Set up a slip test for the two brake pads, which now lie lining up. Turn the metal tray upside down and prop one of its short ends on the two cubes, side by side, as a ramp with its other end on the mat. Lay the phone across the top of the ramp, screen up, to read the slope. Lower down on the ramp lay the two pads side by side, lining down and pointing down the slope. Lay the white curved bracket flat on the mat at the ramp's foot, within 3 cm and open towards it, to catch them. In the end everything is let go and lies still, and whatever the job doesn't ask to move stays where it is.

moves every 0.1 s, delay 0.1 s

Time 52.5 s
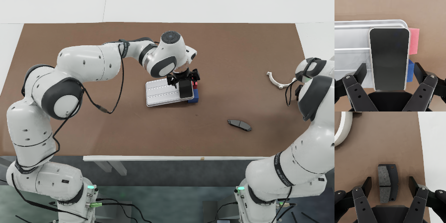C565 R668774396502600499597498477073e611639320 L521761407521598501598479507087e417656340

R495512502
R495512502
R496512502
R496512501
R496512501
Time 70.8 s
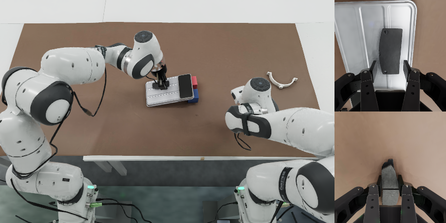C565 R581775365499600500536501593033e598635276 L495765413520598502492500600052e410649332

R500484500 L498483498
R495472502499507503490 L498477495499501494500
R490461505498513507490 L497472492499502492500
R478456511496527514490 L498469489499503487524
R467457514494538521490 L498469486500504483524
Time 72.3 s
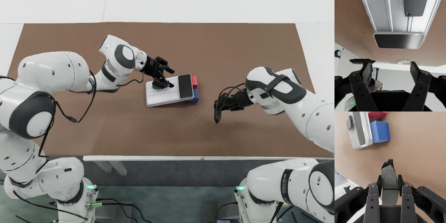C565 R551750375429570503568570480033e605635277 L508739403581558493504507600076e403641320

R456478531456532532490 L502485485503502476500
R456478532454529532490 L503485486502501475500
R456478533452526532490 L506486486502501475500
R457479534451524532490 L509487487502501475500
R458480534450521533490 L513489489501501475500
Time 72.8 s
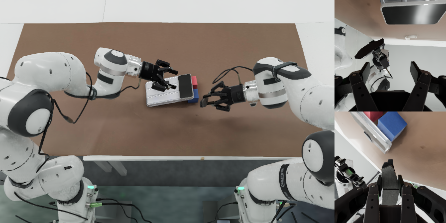C565 R537742381408539503523560423033e603634293 L512730396595528488511504599076e401642321

R459480533450519533490 L515490490501500476500
R463483532455516531490 L517493493501499479500
R468485530460513527490 L518495495501499482500
R476488526470509521490 L517497498501498487500
R481489522478507516490 L517498501501497491500
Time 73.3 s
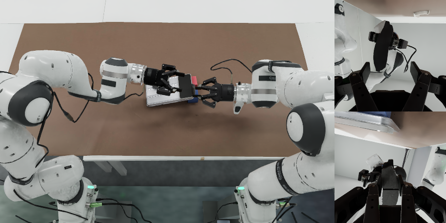C565 R525737386401510509493516402033e599635307 L519726391599506485515502599076e399645328

R487491519487505511490 L517499504501497494500
R491492516492503507490 L516501504502497496500
R493492514495502505490 L511503505502497498500
R494493513496502504490 L506505506502496499500
R494493513497502504490 L503507507502495500500
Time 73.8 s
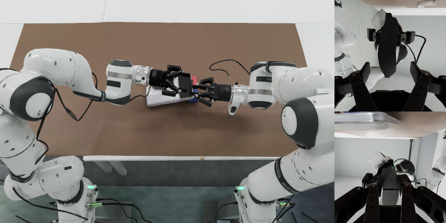C565 R523736388401504511489503401033e597636312 L524724390599499483517502599076e398648332

R494493513497502504490 L501507508502495500500
R494495510498501503490 L501508507502496500500
R495499507 L501508506502496500500
R497501504 L501507505502497500500
R500502502 L501505503
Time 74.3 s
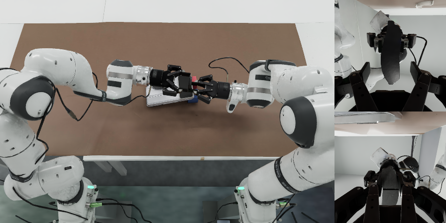C565 R521734391401501512488501401033e597636313 L524725391599500486514501599076e398648333

L500502502
R502499500
R502498500 L499499501
R502498500 L499498501
R502498500 L499498501
R502498499
R501498499
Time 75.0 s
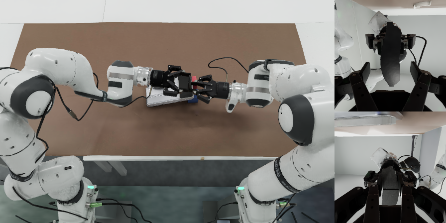C565 R521734392401501513487500401033e596637314 L525726392599500487513500599076e398649334

R501498498
R500499498
R500499498
R500499498
R500499498
R500499498
R501499498
R501499498
R501499499
R501499498
R500499498 L499501499499500500460
R500499498 L499501499499500500460
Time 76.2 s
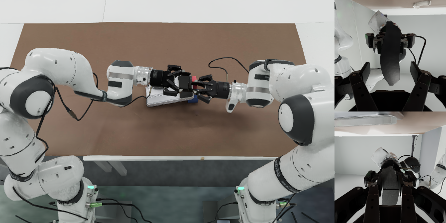C565 R521734392401500513487500401033e596637314 L525726392599499487513500599075e398649334

R500499498 L499501499499500500460
R501499498 L499500499499500500460
L499500499499500500460
L499501499499500500465
L499501499499500500465
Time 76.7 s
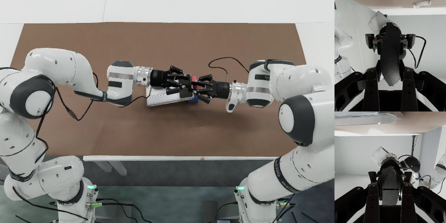C565 R521734392401500513487500401033e596637314 L525726392599499487513500599036e398649334

L499501499499500500465
L499500500
hold
R500500500500500500527
R500500500500500500527
R500500500500500500527
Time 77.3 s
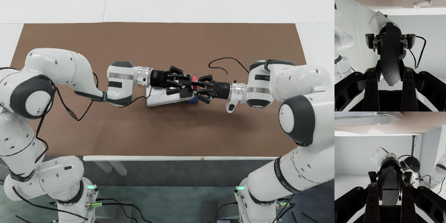C565 R521734391401500513487500401037e597637314 L525726391599500487513500599035e398649334

R500501500500500500519
R507504499499500500507 L495497502501500501490
R514506498 L490496502
R530507497501499498500 L477504504502499510490
R543506497504498496500 L467511504502498519490
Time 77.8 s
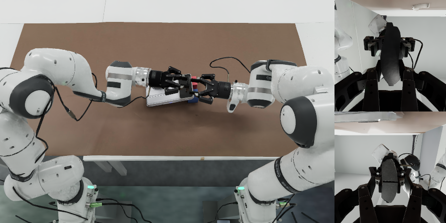C565 R523733391401500513487501401060e598636312 L522727393599500488512502599035e398648333

R556508501515495489494 L462519502502498531490
R563509505525493483494 L462523500503497539490
R566511511535489477495 L466523498504496543490
R566513517542487472500 L470522498505496544490
R565516521545484469500 L473523497505496544490
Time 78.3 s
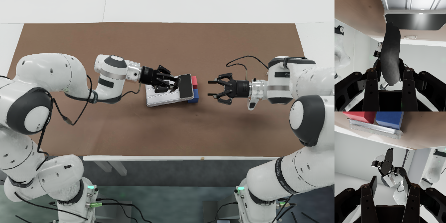C565 R545736391401515507497530405054e602635309 L510737396593537492506507600035e401642320

R564517522546482468500 L475523499505496543490
R565518522546479468500 L476523502504495542490
R567519522545476469500 L476524504504495541490
R568519522542472469500 L478525506505496539490
R548514517528479479500 L487516506505497527490
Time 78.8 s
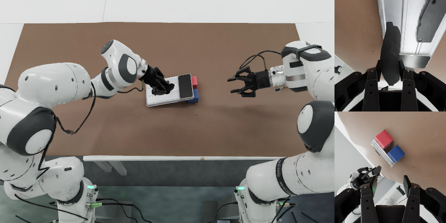C565 R573742397415553504544574448054e605634303 L497750395553585497495507600035e407638310

R547514518527477479500 L491517507505498524490
R531513512517484485500 L497513508504500517490
R541516514520478481500 L499521509503500516490
R551517516524471477500 L502527510502500516490
R563519520527463473500 L507527510501501511490
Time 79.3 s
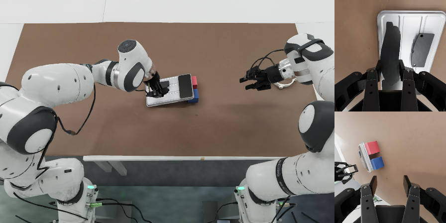C565 R588746401430571503571570488054e606634303 L490757395525597502489501599035e407640313

R569519522527458472500 L513524508500502505490
R571520523523454472500 L516518508500503501490
R571523525520452472500 L515514509501503500490
R571526526516450472500 L514507509502503499490
R571529527513449472500 L514502508503503499490
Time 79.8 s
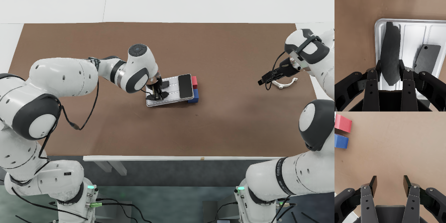C565 R614748406460592501578534553054e606635304 L491766395520598500487503599035e407642321

R570532527509449472500 L513498508503503499490
R569532527507450473500 L512497508503503499490
R560536525505456476500 L512497508503503499490
R552539522503463480500 L511497508503503499490
R536540517501475486500 L510498506503503499490
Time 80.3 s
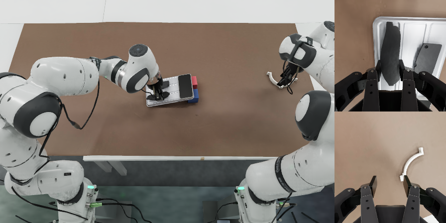C565 R635754412489599501543504590054e606636310 L492766396520598500488502599035e407643322

R524539512499484491500 L508500504
R514531508498491494500 L504501502
R510523506497495496500
R508517506497497496500
R507514505498497497500
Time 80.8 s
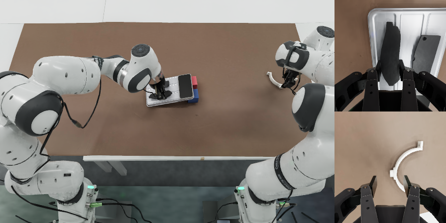C565 R641761414497600502528499596054e606637316 L494766397521598502490500600035e407644323

R506514506498497497500
R506514505498498497500
R505513505497498497500
R504511505498499498500
R502506506
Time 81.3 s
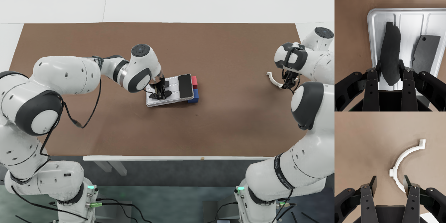C565 R642764414499600500526500597054e606638318 L494766398521598502490500600035e407644323

R501502505
R499498503
R498497501
R498497499
R499498498
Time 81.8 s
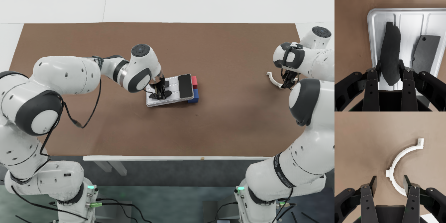C565 R643765416500600500526500597054e606639321 L494766398521598502490500600035e407644323

R499498497
R499498497
R498498497
R498498497
R498498497
R498498497
R498498498
R498498498
R498498498
R498498498
R498498499
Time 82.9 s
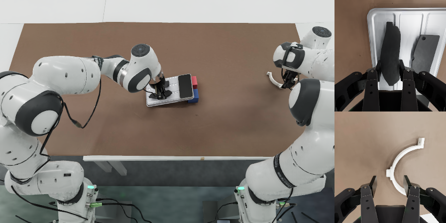C565 R643765416500600500526500597054e606639321 L494765398521598502490500600035e407644323

R499499499
hold
R499501499
R499501499
hold
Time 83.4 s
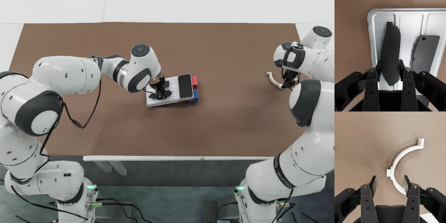C565 R642764416500600500526500597054e606639320 L494765398521598502490500600035e407644323

hold
hold
hold
R500504501 L500500500500500500514
R499508500 L500500500500500500512
R499512501 L500500500500500500512
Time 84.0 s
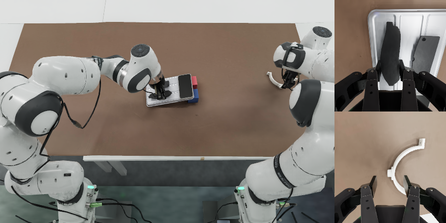C565 R642765415500600499526501597054e606639320 L494765397521598502490500600038e407643323

R500516502 L500500500500500500506
R500519504 L499494500
R500521505500501500500 L497489499
R500522507 L486478497498499501500
R501523508 L475469494
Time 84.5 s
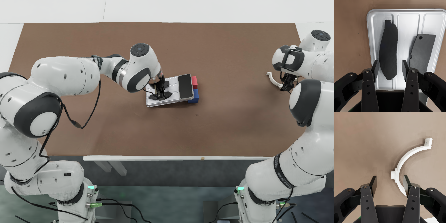C565 R642768413500600499526501596054e606639320 L493763398521598503490499599047e407642319

R501520509 L451463491498498503529
R502517510 L431462488499497505529
R502514510 L414466484499496506528
R502512510 L406470482499496507515
R502511510501501500460 L404473481500496507500
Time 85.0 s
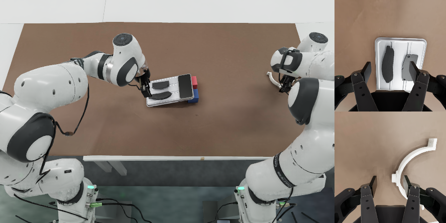C565 R641770413500600499527501596054e605640322 L470750396515599501486501599076e408637300

R502511510501501500460 L406474481499496506500
R502510508500500500460 L410476480499496505500
R503507506500500500463 L412476481499496504500
R503503505500500500478 L414477481499496503500
R503502504500499500482 L414477482498496503500
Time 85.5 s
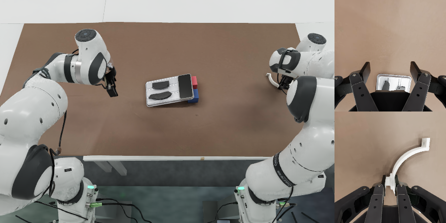C565 R641773415500600500528500596018e605640324 L436742392506600502479500598076e410637280

R503495502500499500482 L420479483498497503500
R503488502500499500482 L426481485498498504500
R494470500500501500490 L446486488499500503500
R485453498499502500490 L463490491499501502500
R460443493499507500490 L482495493
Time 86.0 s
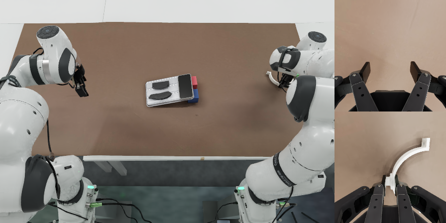C565 R641771417500600500528500596018e605640323 L408735388501600501473499596076e411638271

R438437488499511499490 L492497495
R419444482500514499490 L497499496
R410453478500516499490 L498499496
R409465473500516498490 L498499496
R411472471500517498490 L498499496
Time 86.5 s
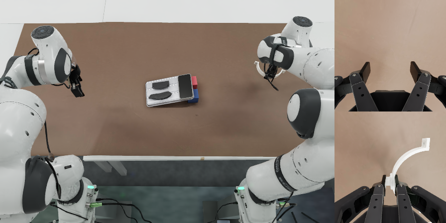C565 R615755419497600500542501591018e602637314 L405734387500600501473499596076e411639269

R414476472500517497490 L499498497
R416478473500517497490 L499498498
R418479475500518497490
R419480476500518497490
R419481478500518497490 L502499501
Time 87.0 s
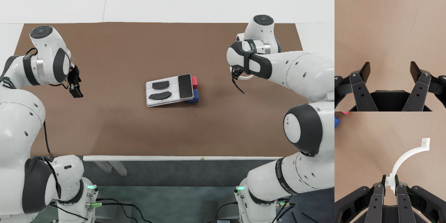C565 R577750414497600500560502580018e597635308 L404734386500600500475500597076e411639269

R418480481500518497490 L503500501
R417482484500519498490 L502500501
R416487487499519498490
R415493490499519498490
R414498493498519498490
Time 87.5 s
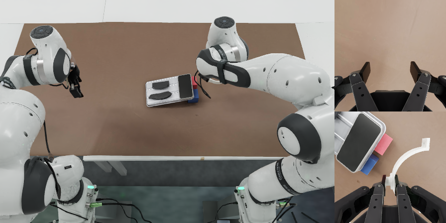C565 R542746408498600501576501565018e591636308 L404734386501600500475500597076e411639269

R413502495498519498490
R413503497499519497490
R413504498499519497490
R414505500500518496490
R415506501501518495490
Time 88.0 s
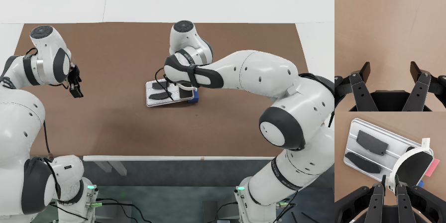C565 R502748403496600499590505543018e579642320 L404734386501600500475500597076e411639269

R415507502501518495490
R414509502501518495490
R413511503502518495490
R417519505502517495490
R420527506503516495490
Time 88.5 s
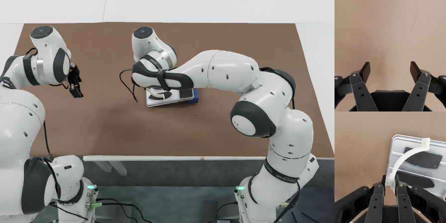C565 R471754399496600497597504524018e564653330 L404734386501600500475500597076e411639269

R441536508503512496490
R459541511504509496490
R481533512504506495490
R493521513505504496490
R498508512506502497490
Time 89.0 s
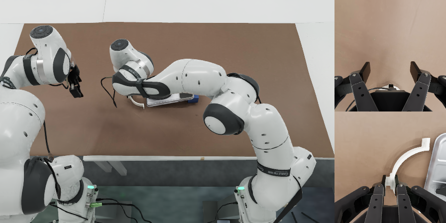C565 R451772398498600494599503511018e549671338 L404734386501600500475500597076e411639269

R501502510507501497490
R502499508507501497490
R502499508507500497490
R502499508507500497490
R502499508507500497490
R502499507506500497490
R503499507506500497490
R503499506505501497490
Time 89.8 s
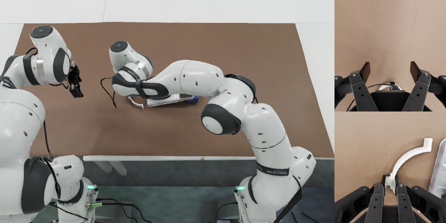C565 R450773399498600496599502511018e548673338 L404734386501600500475500597076e411639269

R503499505504501498490
R503499505503501498490
R503500504
R503500503
R503500502
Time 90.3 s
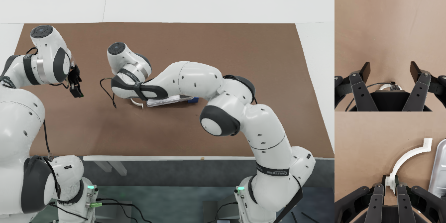C565 R450772400499600499599501510018e547673338 L404734386501600500475500597076e411639269

R503499502
R503500502
R503500501
R502500500
R502500499
R502500499
R502500499500500500525
